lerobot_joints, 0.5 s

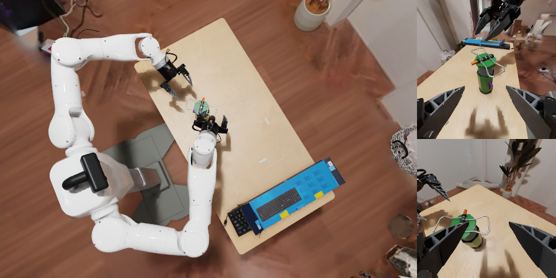R joints -3 -55 -3 -97 96 33 -16, 529 69 251, 51 60 -62, 76 -65 0, 81. L joints -24 -20 49 -85 -71 -7 -54, 458 247 214, 28 -78 -56, -94 -33 -1, 82. Camera 388 -162 1407, 6 12 -99, 90 -43 0
{"right_j1.pos": -2.9, "right_j2.pos": -54.8, "right_j3.pos": -2.8, "right_j4.pos": -97.4, "right_j5.pos": 96.4, "right_j6.pos": 33.4, "right_j7.pos": -15.5, "right_grip.pos": 98, "left_j1.pos": -24.5, "left_j2.pos": -19.9, "left_j3.pos": 49.4, "left_j4.pos": -84.6, "left_j5.pos": -71.4, "left_j6.pos": -7.1, "left_j7.pos": -53.7, "left_grip.pos": 98}

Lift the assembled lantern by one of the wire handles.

{"right_j1.pos": -3.4, "right_j2.pos": -57.3, "right_j3.pos": -3.5, "right_j4.pos": -93.3, "right_j5.pos": 95.7, "right_j6.pos": 33.5, "right_j7.pos": -13.6, "right_grip.pos": 98, "left_j1.pos": -18.6, "left_j2.pos": -19.1, "left_j3.pos": 46.8, "left_j4.pos": -82.1, "left_j5.pos": -73.9, "left_j6.pos": -11.9, "left_j7.pos": -54.6, "left_grip.pos": 99}
